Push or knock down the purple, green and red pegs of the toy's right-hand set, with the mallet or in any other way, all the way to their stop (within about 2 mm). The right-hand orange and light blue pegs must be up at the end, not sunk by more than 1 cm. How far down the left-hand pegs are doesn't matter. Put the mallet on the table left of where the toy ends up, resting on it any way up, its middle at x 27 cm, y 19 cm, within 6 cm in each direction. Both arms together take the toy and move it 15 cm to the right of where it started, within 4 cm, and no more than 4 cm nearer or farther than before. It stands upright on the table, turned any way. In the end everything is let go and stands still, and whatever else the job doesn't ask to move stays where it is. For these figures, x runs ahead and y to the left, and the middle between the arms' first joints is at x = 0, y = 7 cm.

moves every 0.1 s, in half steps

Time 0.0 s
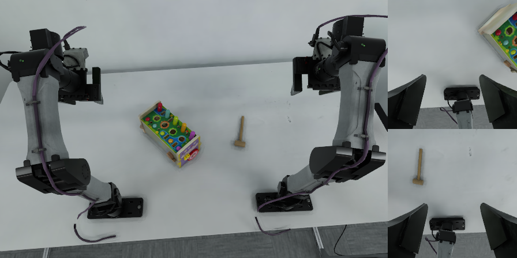C560 R587648369497588548600502503087 L411650363500589546600500500087

L527510498497508500500
L554520497494514499500
L577528493493520501500
L583526491494520499500
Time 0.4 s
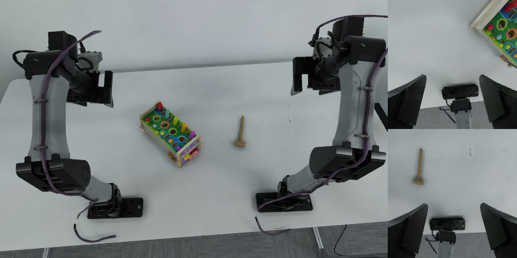C560 R587648369497588548600502503087 L420654363506591541599499489087

L579522489498518501500
L555510491501510502500
L555510491501510502460
L559512493501510502460
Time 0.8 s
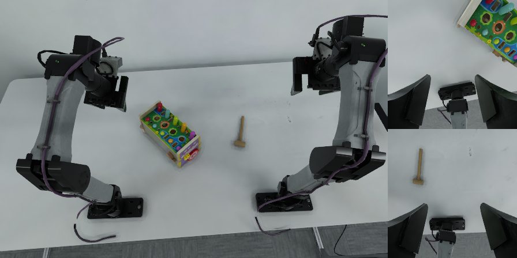C560 R587648369497588548600502503087 L432658362510592538598498479060

L575520490498516501460
L556514490498512501460
L555516494498510501466
L559522496497512503485
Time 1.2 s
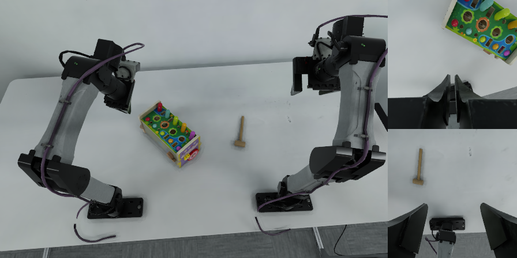C560 R587648369497588548600502503087 L443661361513593535595498469007

L573530494494516502500
L557526497494512502500
L557530500493510504500
L561532499494512505500
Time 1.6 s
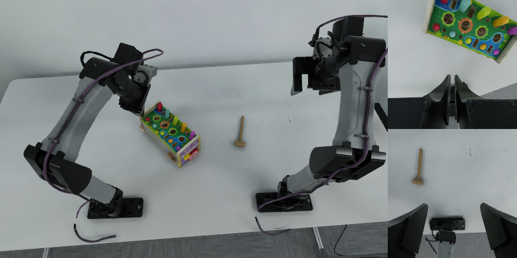C560 R587648369497588548600502503087 L454664360517594531592497460007

L577536496492518506500
L558530498494512505500
L557530500495510507500
L560526500497512505500
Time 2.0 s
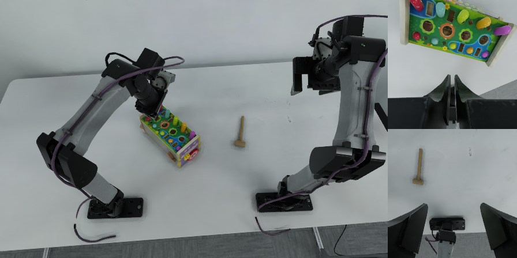C560 R587648369497588548600502503087 L465670359517595526587497451007

L577530499497518505500
L561522501498514504500
L561516504500512503500
L566512505500514503500
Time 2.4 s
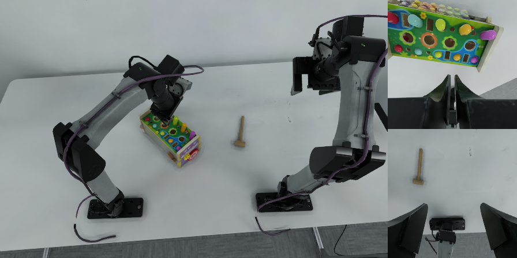C560 R587648369497588548600502503087 L475675357517596521582498442007

L578516503500516503500
L564518502498514504500
L550516500498512504500
L543508501498510504500
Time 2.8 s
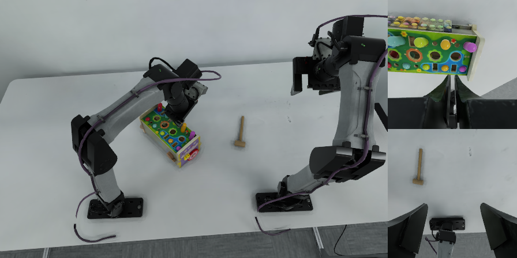C560 R587648369497588548600502503087 L486678357518597517576498436007

L543506501500510503500
L537508498498510504500
L527510495498508504500
L522506498498506504500
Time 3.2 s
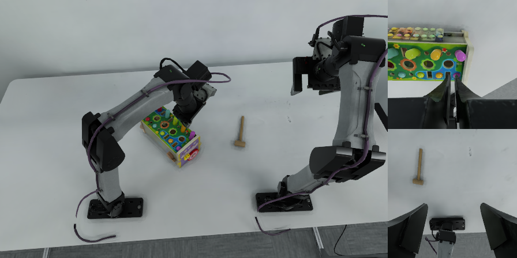C560 R587648369497588548600502503087 L492680357518597516573498432007

L519504497498506504500
L519504497498506504500
L517506496498506504500
L516506494497506505500
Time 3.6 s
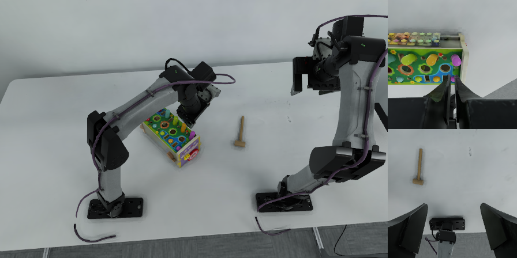C560 R587648369497588548600502503087 L495681357518597516572498431007

L511504494497506505500
L505502496498504504500
L496502493497502505500
L496500493497502505500
L496500493497502505500
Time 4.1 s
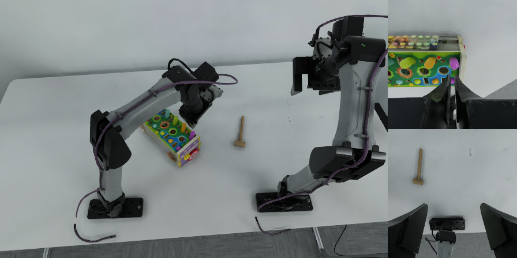C560 R587648369497588548600502503087 L497681358519597516571498430007

L496500493497502505500
L496502493
L494502492497502505500
L492502494
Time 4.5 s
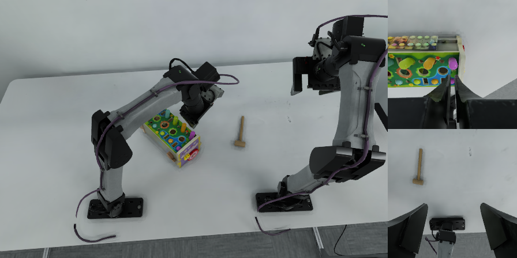C560 R587648369497588548600502503087 L497681358518597515571498430007

L493500495
L496500498
hold
hold
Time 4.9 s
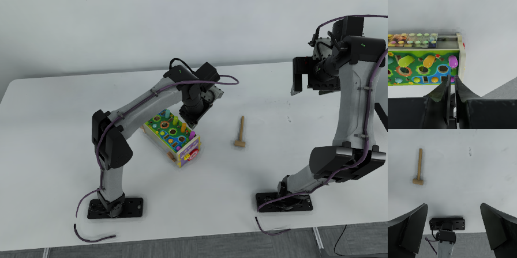C560 R587648369497588548600502503087 L496681357517598514571498429007

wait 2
L493526495495502507500
L488552489489502515500
L486564486486502517500
L483568483484500518500
L483558486484500516500
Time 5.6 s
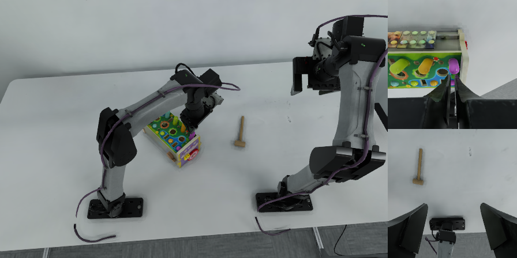C560 R587648369497588548600502503087 L495689356510599508570499429007

L484548487487500513500
L484544487489500512500
L482546484489500512500
L483544486489500512500
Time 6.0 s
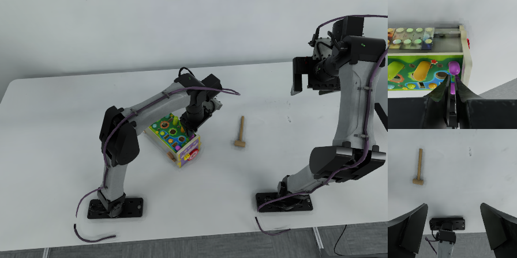C560 R587648369497588548600502503087 L493694354504600504570499428007

L484542487490500510500
L488538489492500509500
L488536489492498509500
L492528494494498505500
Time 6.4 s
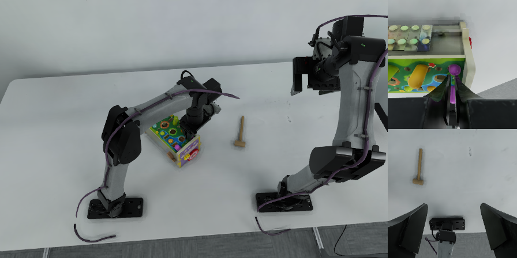C560 R587648369497588548600502503087 L492697353501600500570500428007

L493522495495498504500
L504490505503498495500
L513462513511500485500
L521434519519500479500
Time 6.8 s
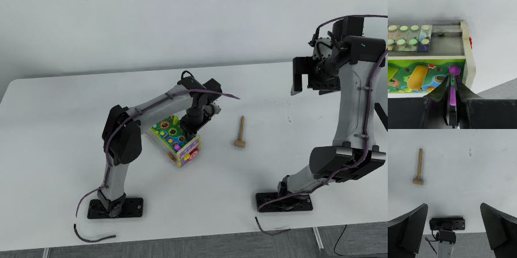C560 R587648369497588548600502503087 L492697353501600501570500428007

L521434519519500479500
L521414519522498474500
L520400517525498471500
L514412514522498474500
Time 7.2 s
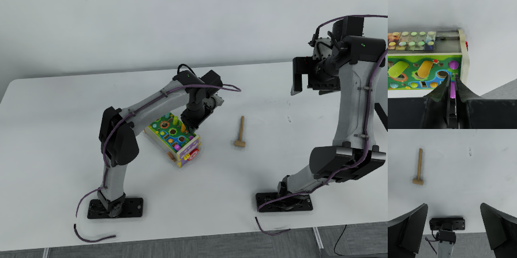C560 R587648369497588548600502503087 L496688356510599509570499428007

L490428532520498481500
L466448549517498486500
L461460556515500490500
L446470566513498494500
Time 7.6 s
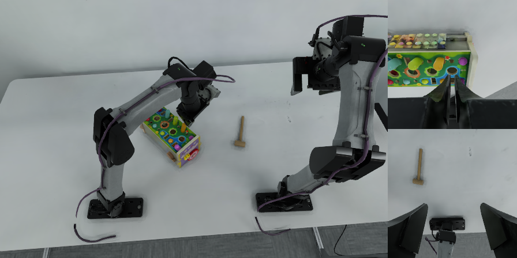C560 R587648369497588548600502503087 L492684362513598514570500428007

L443474566512500495500
L438482567512502498500
L438498560506500501500
L440516550501498504500
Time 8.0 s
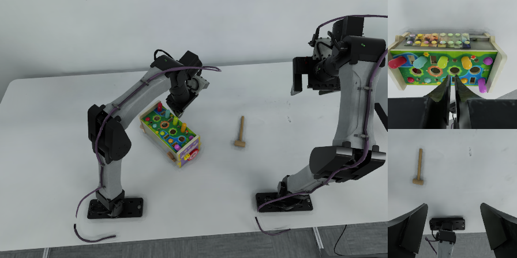C560 R587648369497588548600502503087 L482683371512598516571503429007

L462528529495500507500
L476540512491500508500
L486550499488500507500
L486550493486500509500
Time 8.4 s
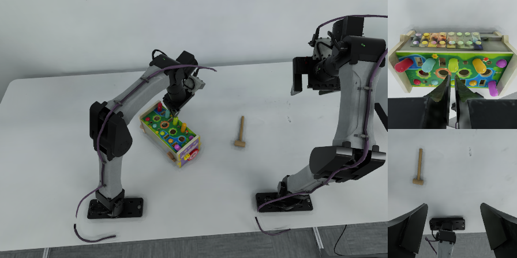C560 R587648369497588548600502503087 L479687373509599513570503429007

L485550489486498509500
L487550490486498509500
L484548487486498509500
L485546489486498509500
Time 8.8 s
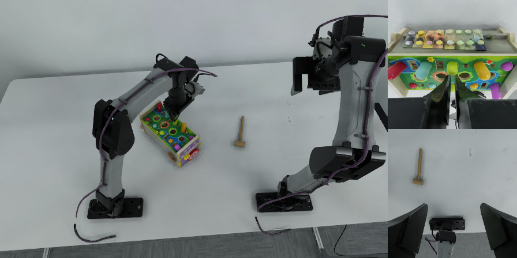C560 R587648369497588548600502503087 L478693371505600507570502428007

L485544489488498507500
L485542489488498507500
L485540489489498506500
L488536492489498506500
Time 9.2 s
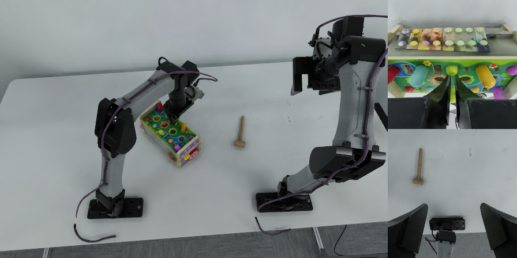C560 R587648369497588548600502503087 L476697370501600503570501428007

L489530493493498504500
L492524496494498502500
R490504498500494500500 L499492506503498495500
R481506495500488500500 L508462516513498487500
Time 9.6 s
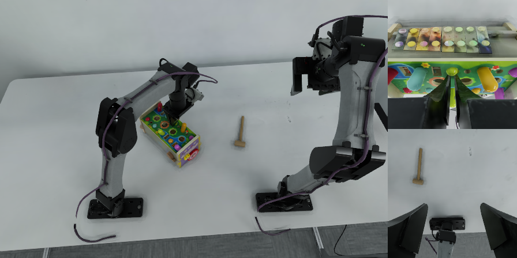C560 R586649369496588547600503503087 L476698369500600501570501428007

R474508493500482500500 L515434527523498481500
R475500495503482500500 L513432525523496481500
R461498491504472499500 L513414525528496477500
R443500485506462501500 L513398525531496474500
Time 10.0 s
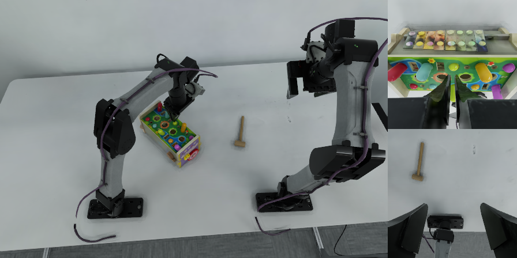C560 R583652368493589544599502512087 L478691372505600509570503428007

R446500485506464501500 L514410523528496477500
R442502483504460502500 L489422537526500481500
R438504484506454501500 L464442548521502488500
R431508482504452502500 L441462564518502493500
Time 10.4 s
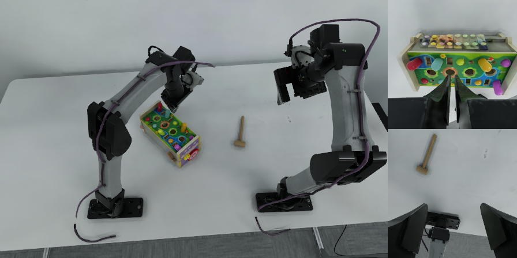C560 R574654366486590541595501531087 L477683378510598518569506428007

R432508481505454503500 L432474572515500496500
R440502484505458503500 L434486568512502498500
R436504483505454503500 L439508558504500502500
R428508482504448505500 L440534550495498504500
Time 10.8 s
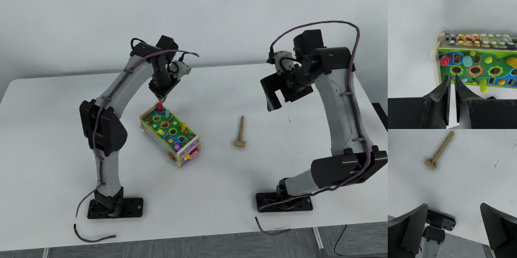C560 R565657364478590536586501551087 L466681387510597522570509430007

R421512477503444503460 L457548530491498505500
R420512475503444503460 L475546513490498503500
R420512475504444505466 L490540500490500503500
R421512477502444506489 L492546494487500503500
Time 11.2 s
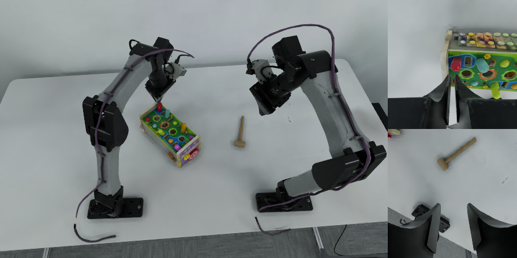C560 R554661360470591528569501572041 L461686390506598518571508430007

R421514477501444504494 L491554489485500504500
R420514478499442506500 L490558485483500504500
R420520478498442504500 L491552486485500504500
R420526478495442504500 L493548488487500503500
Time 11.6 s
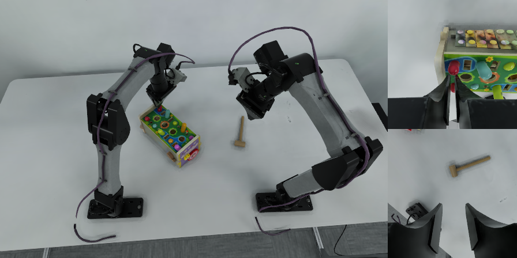C560 R542663357463591519546500589038 L460692388503599511570506429007

R418530477495442504500 L494546487487500503500
R416528476495444507500 L493546488487498503500
R417528475495444509500 L495542491488498502500
R416526476496444511500 L494540492488498502500
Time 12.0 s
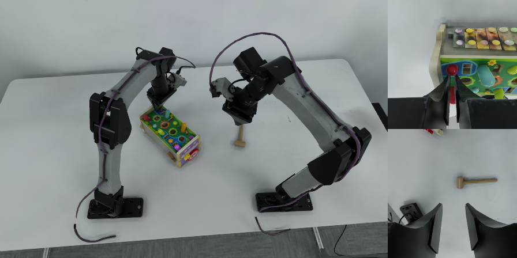C560 R531667354459591507520501598038 L460696386501600506570504428007

R416526474496442511500 L495532494492498499500
R415526472496442511500 L498526494493498498500
R423524476496446511500 L502494506505498493500
R431518479496452511500 L508464516515498490500
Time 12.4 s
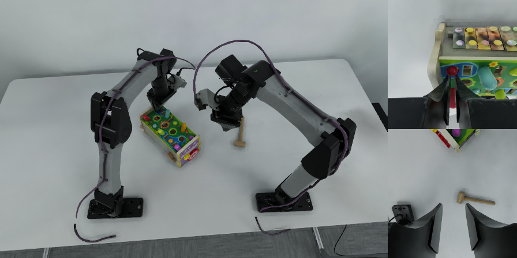C560 R520672351456590495494503600038 L459698386500600505569504428007

R437512480496456511500 L512436527524498485500
R450502484498468510500 L512436527524498485500
R442498483497464513500 L513414528530496483500
R433500482497460513500 L512398527534498482500
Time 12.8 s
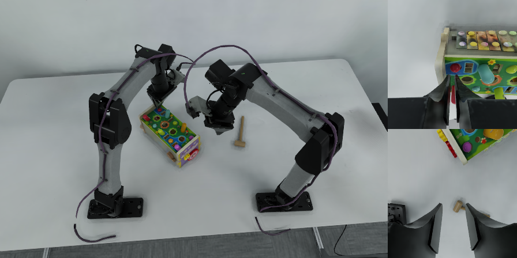C560 R513675349457589487477503597038 L461692389503599512570507428007

R439500483497464513500 L512404524532498482500
R434506477496458511500 L496426511531498472500
R430508475496452511500 L483454498528498461500
R441500479496462511500 L483472496522498467500
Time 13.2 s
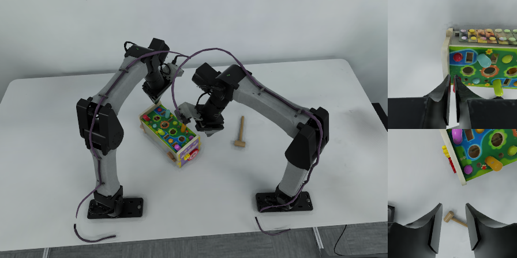C560 R504677348457588480459501591038 L458685388510597521571508430007

R444504473494462508500 L490474510525500461532
R451504473494464508500 L504476520529504460531
R449502472494462508500 L503484510526506460520
R467504470491470505500 L504474515524506467500
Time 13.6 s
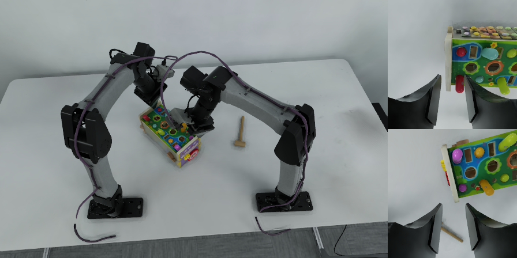C560 R496679347458587475445498583038 L454686387520594526572503431038

R476502471488474502500 L508468519526506468500
R481498471488478502500 L513470518524508470500
R477498469488478502500 L508476509523506471500
R480502467487480500500 L506474511522506474500
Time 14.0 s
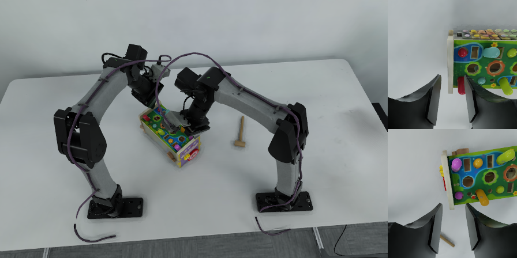C560 R492680346459587471438496578038 L453686387528591530572501430038

R483502467487480500500 L507472512522504474500
R484500472487482500500 L507470512524506475500
R486500470489482499500 L506472511522504476500
R489500471489484499500 L508472509521504478500
